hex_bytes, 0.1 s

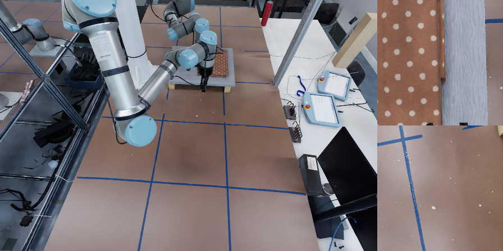R 84 772 792, 0 100 1, 25 0 97, 37. L 71 853 1047, 0 100 0, -10 0 -99, 36. Camera 1002, 0 82 57, 100 0 0

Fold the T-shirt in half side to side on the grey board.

80080080080080080095182D7FA819800800800951
